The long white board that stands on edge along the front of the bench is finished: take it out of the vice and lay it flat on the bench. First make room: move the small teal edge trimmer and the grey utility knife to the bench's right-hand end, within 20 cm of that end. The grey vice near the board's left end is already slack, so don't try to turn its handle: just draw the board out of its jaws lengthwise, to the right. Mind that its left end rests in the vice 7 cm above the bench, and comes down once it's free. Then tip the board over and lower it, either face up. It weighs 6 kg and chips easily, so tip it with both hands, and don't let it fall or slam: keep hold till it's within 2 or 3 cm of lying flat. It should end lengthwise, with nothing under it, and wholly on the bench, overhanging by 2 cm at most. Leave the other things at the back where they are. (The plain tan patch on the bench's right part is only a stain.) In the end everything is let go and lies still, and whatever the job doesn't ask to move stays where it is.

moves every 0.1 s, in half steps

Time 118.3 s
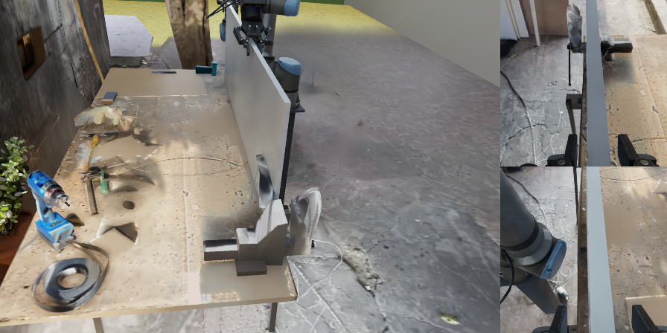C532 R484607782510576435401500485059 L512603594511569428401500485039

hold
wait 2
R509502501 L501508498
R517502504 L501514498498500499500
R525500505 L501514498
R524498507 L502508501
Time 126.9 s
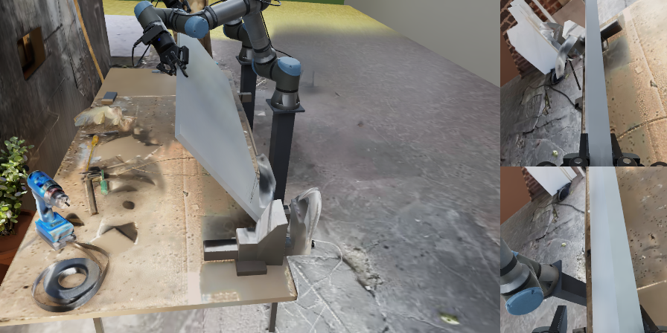C532 R429624774555560442421561489059 L451625585551555434421561489018

R496500499 L498496496
R496500499 L499496497497500498490
R496500499 L498496496
R494502498 L498496496
R494502498498500499500 L498498496
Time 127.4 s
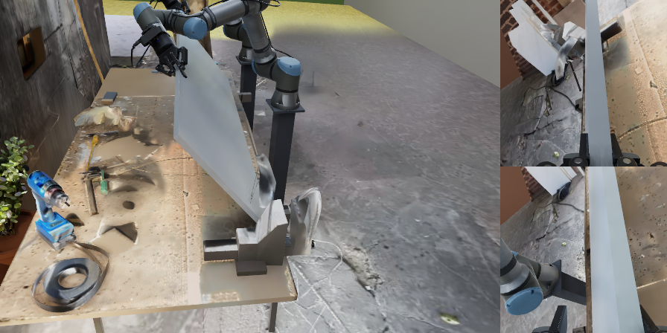C532 R428624774555560442422561489059 L450626585552554434422562489018

R494502498 L498498496498500499490
R493502500 L498498496
R494502498501500498500 L498498496
R496500499 L499496497
R497498498 L499496497
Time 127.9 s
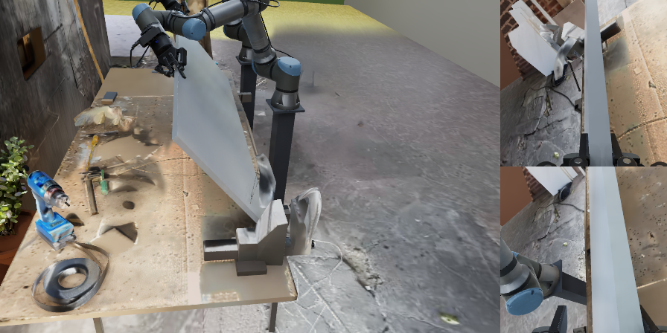C532 R427625774556559442422562489059 L449627585552554434422562489018

L502494497
L502494497
L502494497
L502494497
L502494497
L502494497
L502494497
R497502501 L499496497499498497490
R496506499 L498498496
R493508500499500497500 L493500495
R491510499 L492502497
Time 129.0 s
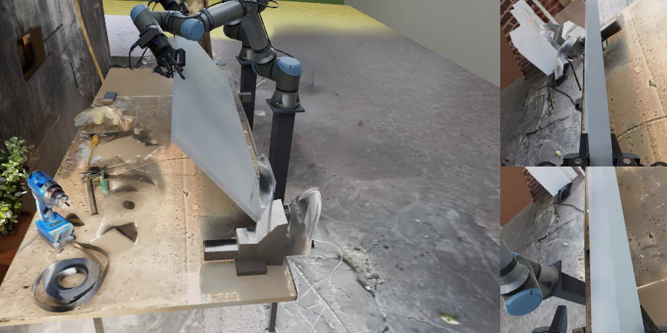C532 R426625773556559442423563489059 L449627585553554434423563489018

R487512498 L489504495499500497490
R485514497499500497500 L486506495
R484516499 L483508493499500494490
R485516497501500496500 L485508494
R485516497 L485508494
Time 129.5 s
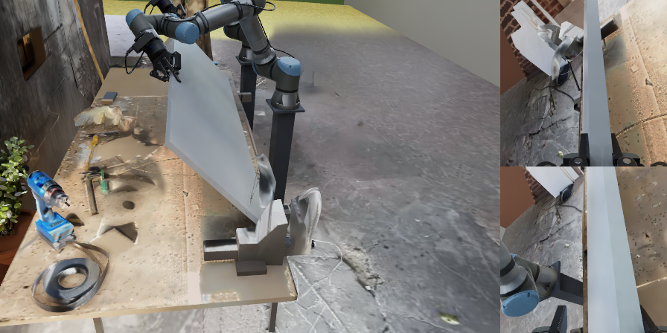C532 R423629773558557442424565489059 L445631585554552434425565489018

R485516497 L485508494498500499490
R484516499501500498500 L485508494
R484516499 L485508494499500497490
R485516497501500496500 L485508494
R483516496 L485510494
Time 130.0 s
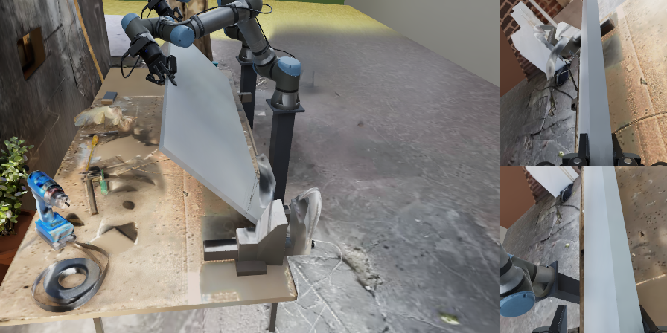C532 R419632772559557442426566489059 L441634584555552435426566490019

R483516496 L485510494498500499490
R485516497501498498500 L485510494498500496490
R484518499 L485510494
R484516499499500497500 L485510494
R491510499 L491504496
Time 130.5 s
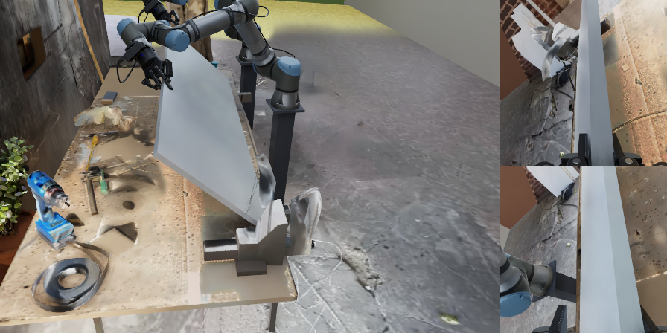C532 R415636772560556442427567489059 L438638583556551434427568490020

R491510499 L491502496
R491512499501500498500 L491504496499500497490
R491514499 L491504496
R492510497 L491502496
R492510497499500497500 L493502495
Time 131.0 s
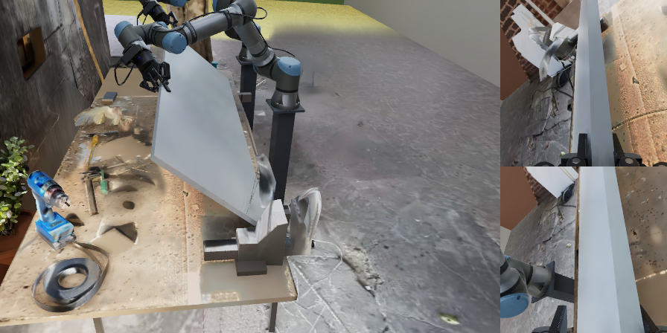C532 R413638772560555442428568490059 L436640583557550435428569490021

R489510498 L491504496
R494506498 L495500497
R496506499 L495500497
R496508499 L495500497498500499490
R493508500 L493502495
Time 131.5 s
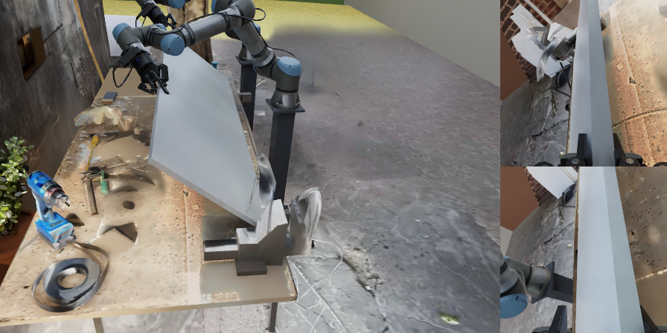C532 R412640771561554442428569490059 L434642583557550435428569490021

R494508498 L495502497
R496506499 L495500497
R496506499501500498500 L495498497
R496506499 L495498497498498499490
R496504499 L498498496
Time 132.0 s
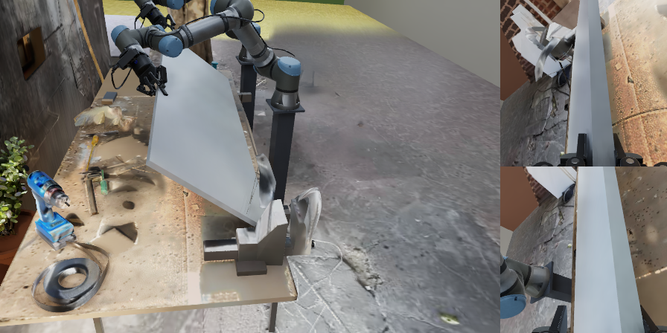C532 R411642771561554442429569490059 L433643583558550435429570490022

R498504499 L498498496
R498504499 L498498496
R496506499 L496498495
R496506499 L498498496
R496504499 L498496496498500499490
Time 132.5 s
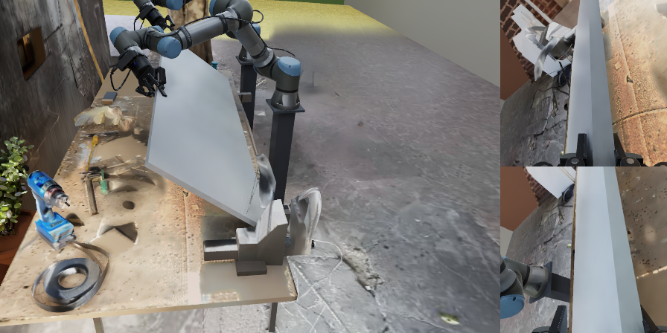C532 R410643771561554442429570490059 L432644583558549435429570490022

R500502500 L499494497
R498502499 L498496496
R498504499499498497500 L498496496
R498506499 L497496498
R497504501 L498496496
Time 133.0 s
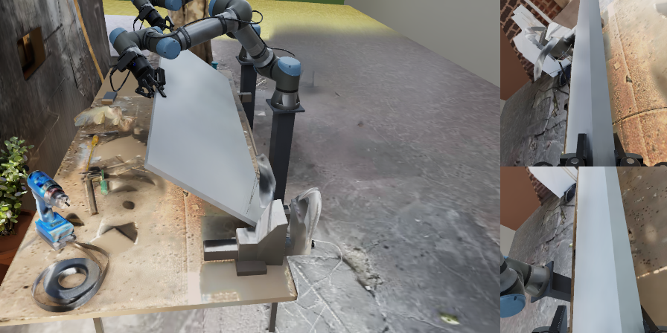C532 R409643771562553443430570489059 L432645583558549435430570490022

R497504501 L498496496
L498494496
L499492497
L499492497
L499492497
L499492497
L499492497
L499492497
L499492497
R498502499 L499494497
R496504499 L498496496
R494508498 L493500495498500499490
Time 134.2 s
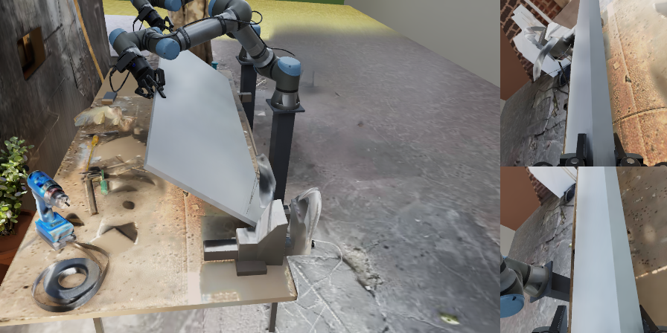C532 R409644771562553443430570489059 L431646582558549435430570490022

R493510500 L491504496
R488516499501502498500 L489508495
R488518499 L489510495498500499490
R487518498501500496500 L486514495
R487518498 L488512497499500497490
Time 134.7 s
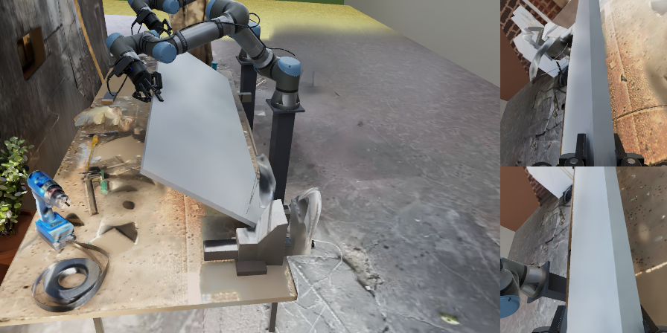C532 R406648770563553443431571490059 L429649582559548435431571490023

R487518498 L488514497
R487520498501502498500 L488514497499500497490
R487520498501500496500 L488516497
R487520498 L488516497499500497490
R487518498 L489514495
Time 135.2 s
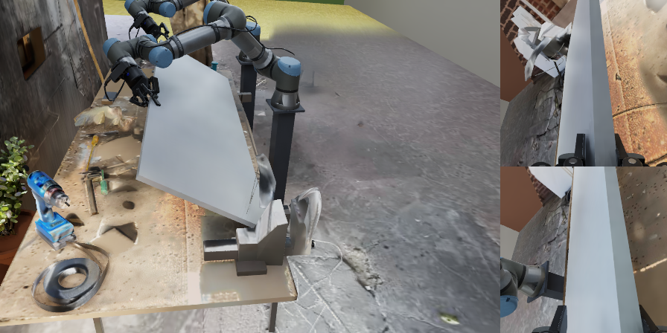C532 R403652770564551443432573489059 L426654582560547435432573491024

R488518499 L488516497499500497490
R488520499501502498500 L488516497
R488520499501502496500 L489516495499500497490
R488520499 L489516495
R488520499 L489516495499500497490
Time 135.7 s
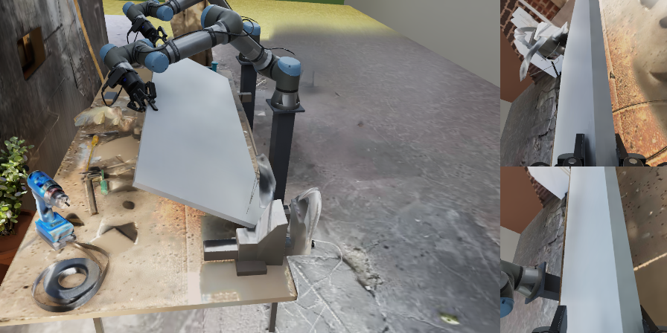C532 R401657770565550443434574490059 L423659581561547436434574491025

R488520499501500498500 L491516496
R488518499 L491516496498500496490
R493512500 L495508497
R493510500499500497500 L494508498
R493510500 L494508498
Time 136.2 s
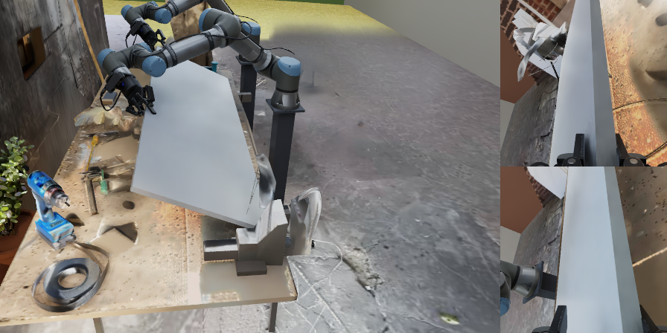C532 R399660769565550443434575490059 L422662581562545435435576491026

R493512500 L492510497
R496512499 L492508497
R494510498501500498500 L495508497
R494510498 L495506497498500499490
R496508499 L495506497
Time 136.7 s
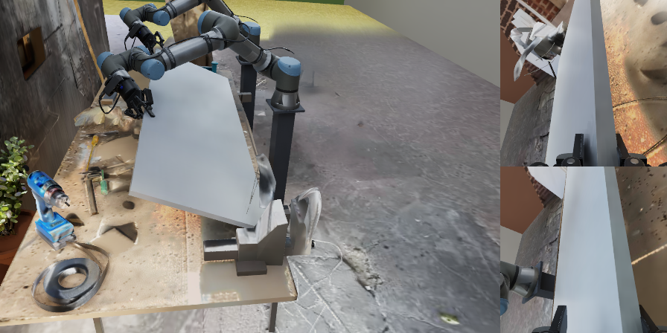C532 R397663769566549443435576491059 L420665581562545435436576491027

R497508501 L495506497
R497506501499500497500 L497504498
R497506501 L497502498
R496504499 L497502498
R497506501 L497502498501500498490
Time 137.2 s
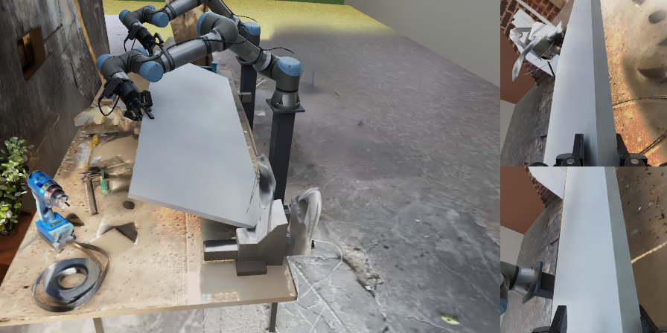C532 R396665769567549443436576490059 L420667581562544435436576491027

R497504501
R499504502 L497500498
R497504501 L497500498
R497504501 L497502498
R497504501
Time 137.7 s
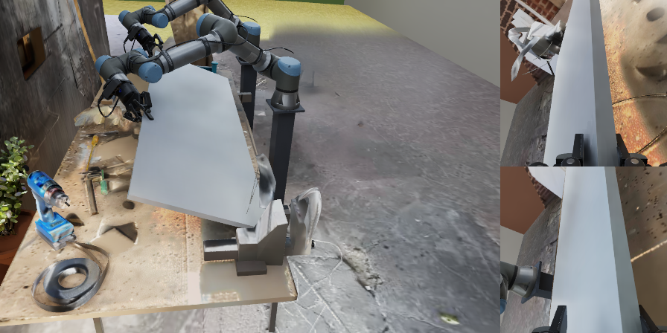C532 R396666769567549443436576490059 L419668581562544436437577492027

R497504501 L497500498
R497504501 L497502498
R498504499
R500504500501500498500 L499500497
R498504499 L498500496
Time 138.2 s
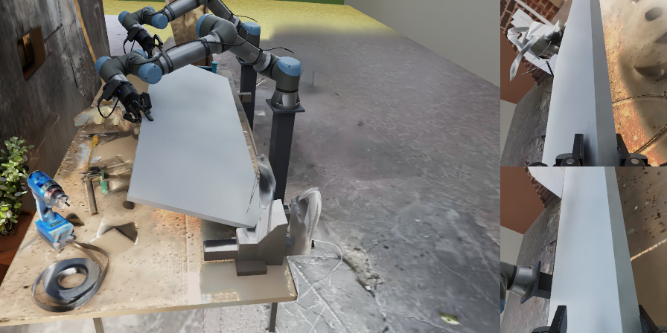C532 R396667769567549444436577491059 L419669581562544436437577492028

R497504501 L497500498498500499490
hold
L499496497
L499496497
L499496497
L499496497
L499496497
L499496497
L499496497
L499496497
R500500500 L499498497
R498502499 L498500499
R497506501 L497504498
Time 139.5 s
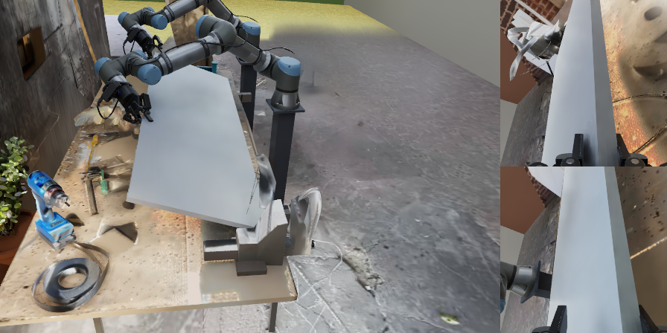C532 R395668769567548444437577491059 L418670580563544436437577491028

R496510499499500497500 L497508498
R496514499 L494512498
R494516498 L494514498499500497490
R494518498 L494514498
R494518498501500498500 L496514499
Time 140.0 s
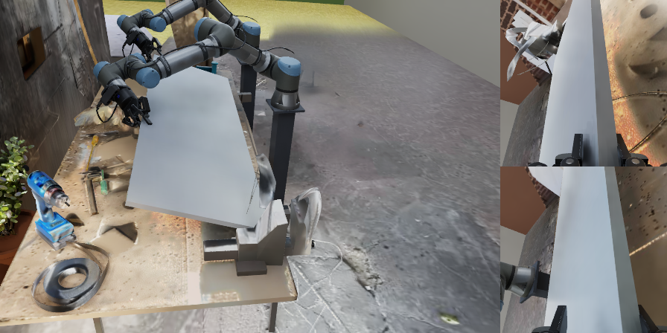C532 R394671769568548444438578491059 L417673580563543436438578491028

R494516498 L496514499
R494518501501500496500 L496516499499500497490
R494518501 L493516500
R493518500 L493516500
R494518498 L496516499
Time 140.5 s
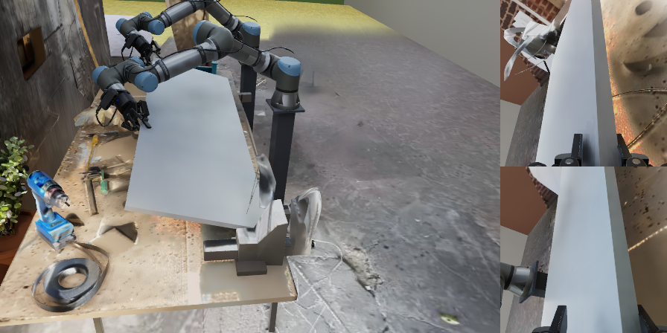C532 R393675768568546444439579491059 L416677580564542436439579492029

R494518498501500498500 L496516499
R496518499 L496516499499500497490
R500500500 L500500500500500500490
R500500500 L500500500
R499496497 L502496501
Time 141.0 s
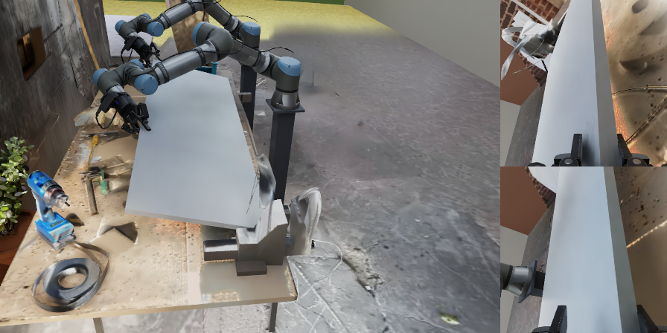C532 R392677768569546444440579491059 L416679580564542436439579492030

R499500497
L503488499
R500502500 L501486498
L499488497
L496490495
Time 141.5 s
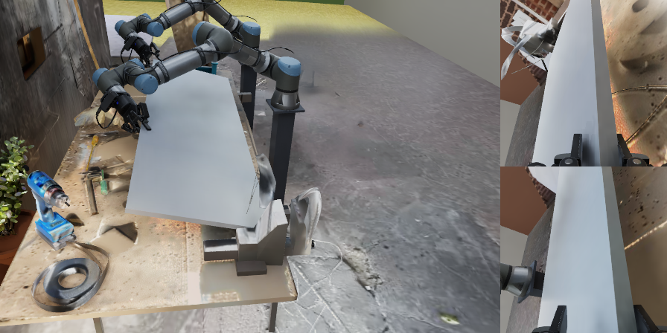C532 R392677768569546444440579491059 L416679580564542436439579492030

L499482494
L502482497
L506474499
L506466499
L508462498
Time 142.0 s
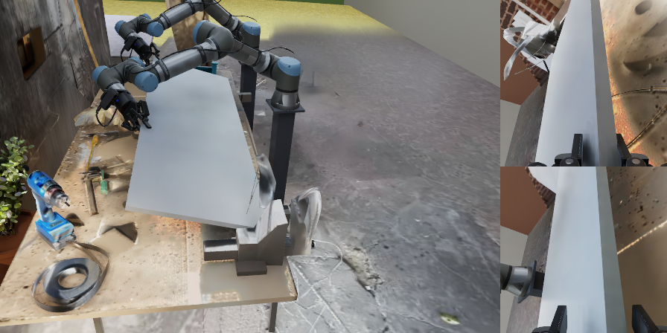C532 R392677768569546444440579491059 L417676580564542436439579492029

L508460498
L504470498
L502480497
L499488497
L499490497
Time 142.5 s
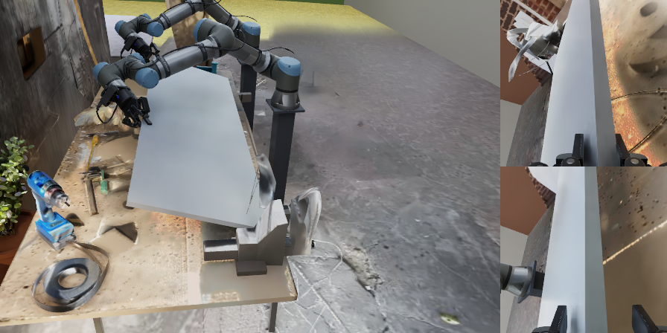C532 R392677768569546444440579491059 L417673580564542436440579492027

L499490497
R506490502 L499490497
R511480502499500502500 L499490497
R513472502 L499492497
R513470499 L499494497
R510478500501500503500 L498496496
R507482500 L498498496
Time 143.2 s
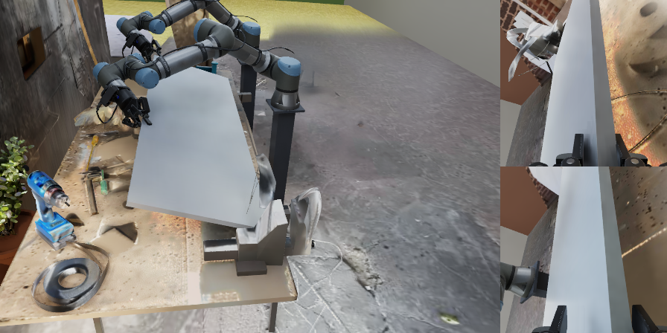C532 R394673769568547444439579491059 L417673580564542436439579492028

R504490501 L498500496
R503494499 L498500496
R503498499 L497502498
R501500498 L497502498
R498504499 L497504498
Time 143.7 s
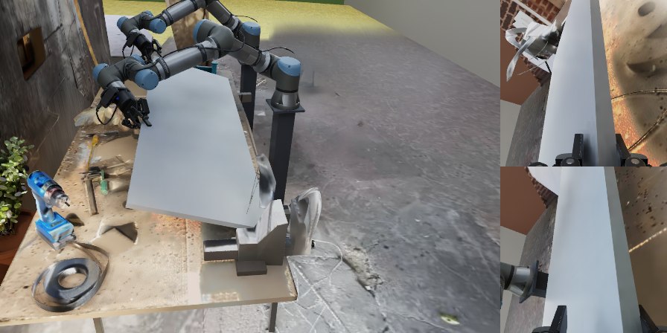C532 R394673769568547444438578491059 L417674580564542436439579492028

R498506499 L495506497
R497508498499500497500 L495510497
R497508498 L495508497
R495508497 L497510498498500499490
R497508498 L497510498
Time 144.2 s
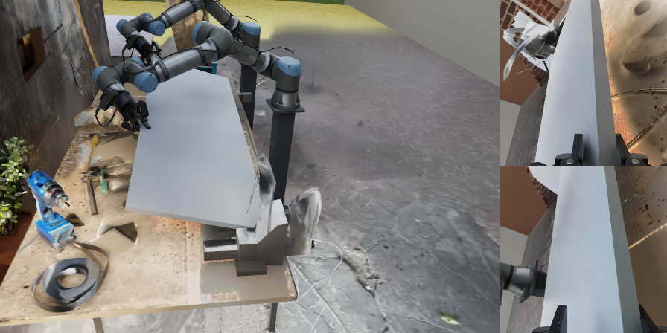C532 R393676769569546444439579491059 L416677580564542436440579492028

R495508497 L497510498
R496506499 L497510498
R494508498501500498500 L497510498
R496508499 L497510498
R494508498 L497512498498500499490
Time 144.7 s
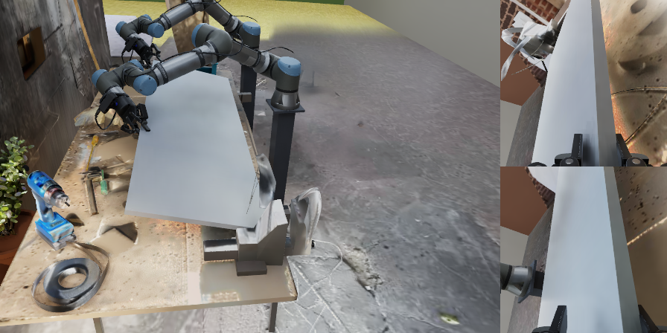C532 R393679769569546444440580492059 L415680580564542436440580492029

R497508498 L497510498
R497508498498500499500 L497512498
R495508497 L498510499499500497490
R495508497 L498512499
R495508497501500498500 L498512499
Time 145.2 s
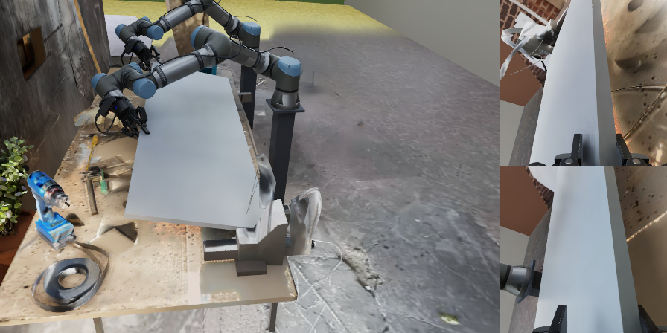C532 R392682768569545444441580491059 L415683580565540435441581491029

R496508499 L496512499
R496508499 L496512499
R496508499 L496512499501500498490
R494508498498500499500 L497510501
R494508498 L497510501
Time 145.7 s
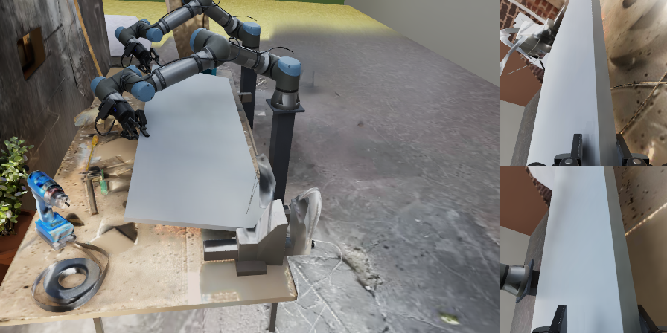C532 R391684768570545444442581492059 L414685580565540436442581492030

R494506498 L498510499
R497510498 L497512501
R500500500 L500500500
R500500500 L500500500
L502486501
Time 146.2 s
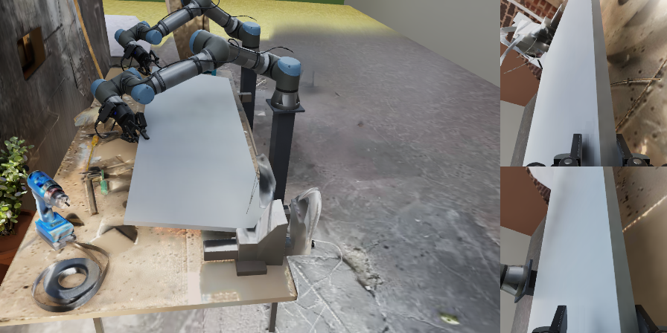C532 R391687768570544444442581492059 L414688580565540436442581492030

R502478501 L504472501
R502476501 L502472497
R502478501 L499480494
R500494500 L499478494
R500496500 L499480497
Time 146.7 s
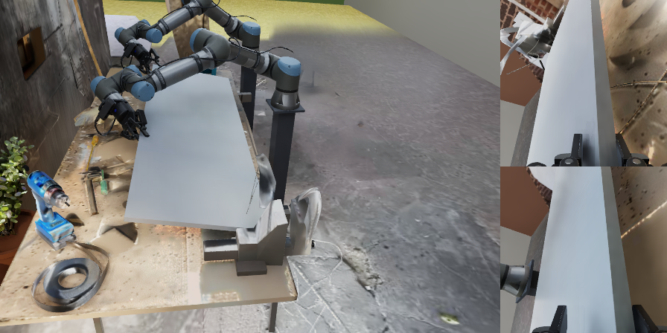C532 R391685768570544444442581491059 L414685580565540436442581492029

R500494500 L503484499
R500494500 L504476501
R500496500 L501478498
L499482494
L499478494
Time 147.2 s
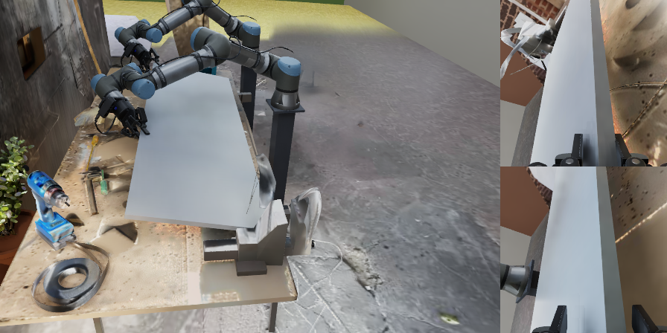C532 R391685768570544444442581491059 L415683580565540436442581492029

L502482497
L502484497
L501486498
L499488497
L499490497
L499490497
L499490497
L499490497
R501496498 L499490497
R501492498 L499490497
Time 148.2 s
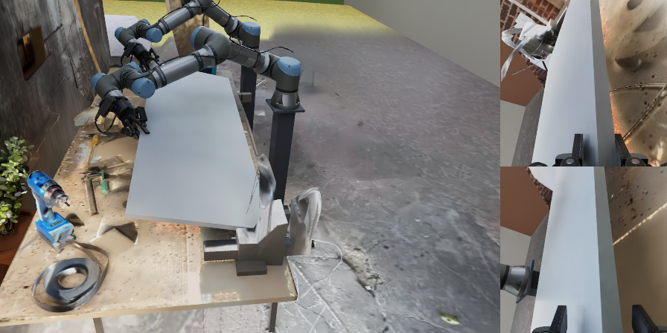C532 R391684768570544444442581491059 L415682580565540436442581492028

R503490499 L499490497
R503492499 L501490498
R503492499 L501490498
R503492499 L501490498
R503492499 L499490497
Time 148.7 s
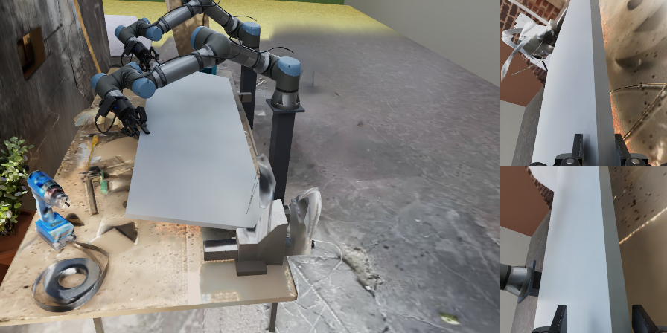C532 R391682769570544444442581491059 L415682580565540436442581492028

R503494499 L499490497
R501496498 L499490497
R501494498 L499490497
R502494497 L499490497
R502492497 L499490497
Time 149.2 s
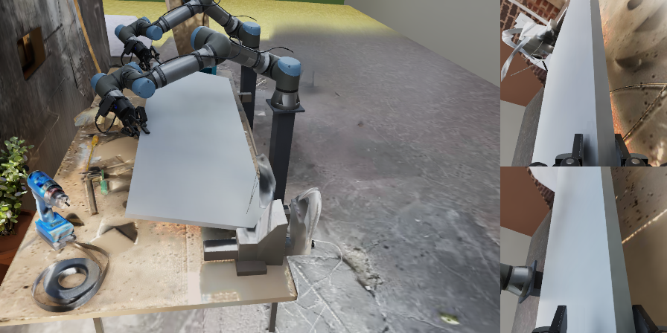C532 R391681769570544444442581492059 L415682580565540436442581492028

R502492497 L501490498
R501492498 L501490498
R501494498 L501490498
R501494498 L499490497
R501494498 L499490497
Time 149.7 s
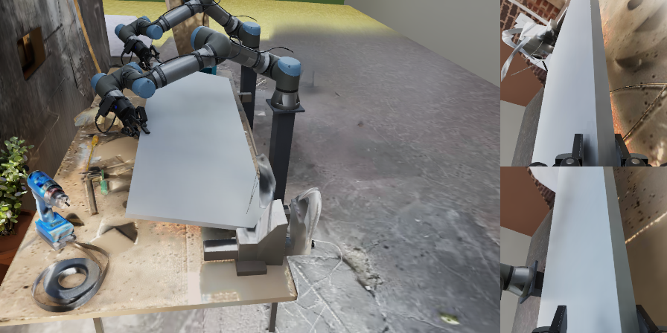C532 R392680769570544444442581492059 L415682580565540436442581492028

R501494498 L501490498
R501494498 L501492498
R501492498 L501492498
R501494498 L499492497
R499494497 L499494497
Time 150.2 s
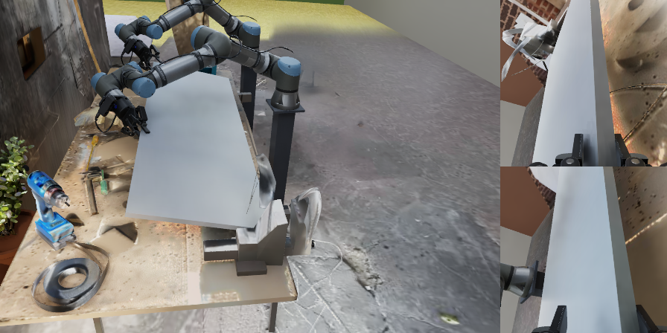C532 R392680769570544444442581492059 L415681580565540436442581492028

R499496497 L499494497
L501496498
hold
hold
hold
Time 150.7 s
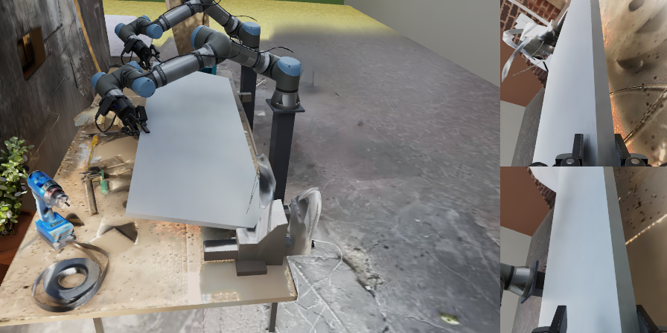C532 R392679768570544444442581492059 L415681580565540436442581492028

hold
L500498500
L500500500
R500502500 L498502499
R500504500 L498502499501500498490
R500506500 L498504499
R500508500 L498508499
R499510502 L498510499499500497490
R499512502 L498512499
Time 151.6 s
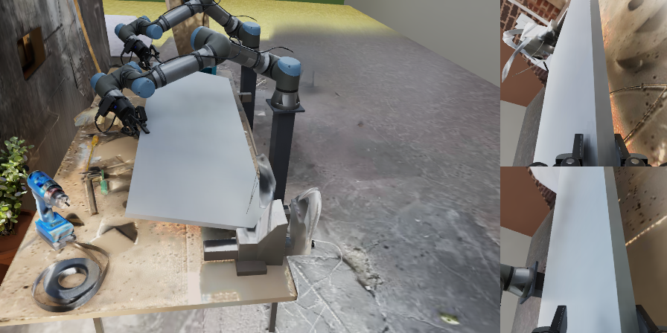C532 R391680768570544444442581491059 L415682580566540436443582492028

R499514502 L497512501
R499514502 L497514501501500496490
R499514502 L496514499
R498514503 L496514499
R498514503 L497514501501500498490
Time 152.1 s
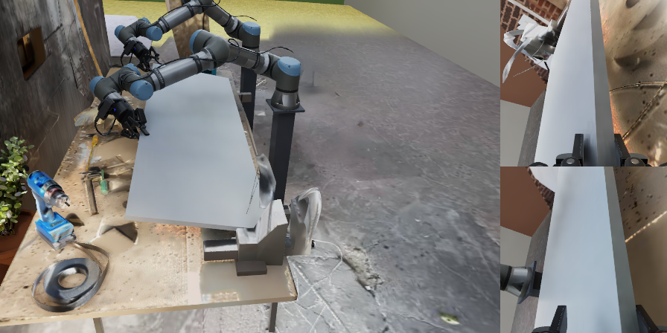C532 R391682768570544444442581491059 L415684579567538436445583492027

R498514503 L497514501499500497490
R498514503 L497514501
R496516502 L497514501501500496490
R496516502 L497514501
R498516503 L497514501
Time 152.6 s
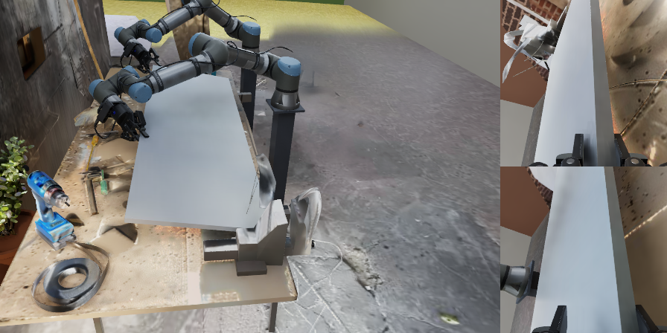C532 R391684768570544444442581491059 L414686579568537436447584493027

R498514503 L497512501499500497490
R498516503 L497514501
R498516503 L497514501501500496490
R499516504 L497514501
R498516503 L497514501
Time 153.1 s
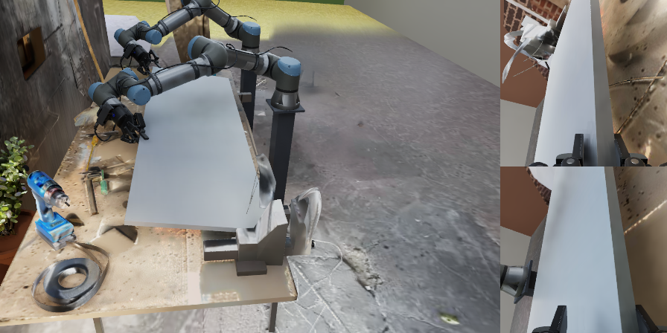C532 R390687768570544444442581491059 L414688579569536436449586493027

R498516503 L497514501499502497490
R499516504 L497514501
R499516504 L497512501501500496490
R499512504 L497510501
R499514504 L497510501
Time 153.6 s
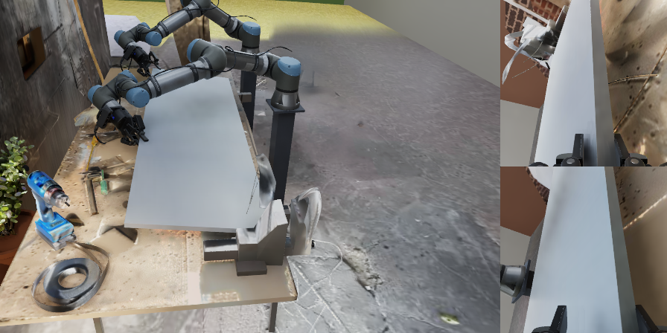C532 R390689768570544444442581491059 L414690579569534437451587493027

R499512504 L497510501
R499512504 L497510501501502498490
R499512504 L497510501
R499512504 L499508502
R499510504 L499506502499500497490
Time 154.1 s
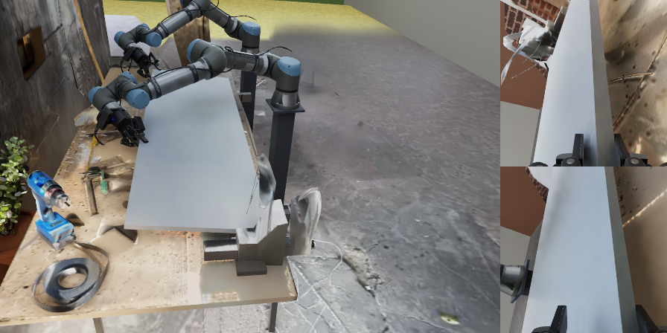C532 R390690768570544444442581491059 L413692579569534436451587494027

R499510504 L499508502
R499510504 L497506501
R499512504 L497508501
R499512504 L497510501
R499510504 L497508501
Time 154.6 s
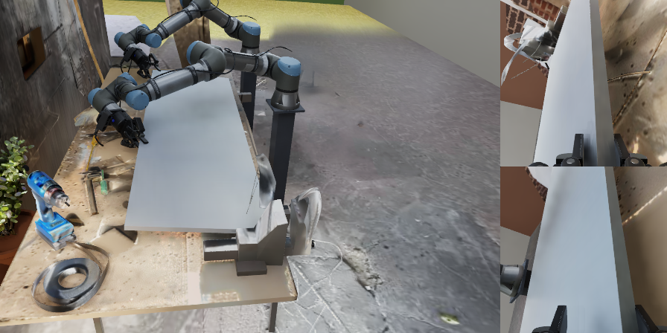C532 R390691768570544444442581491059 L413693579570533436452588494027

R499512504 L497508501499500497490
R499512504 L497508501
R499512504 L497508501
R499510504 L498506499
R499510504 L499506502
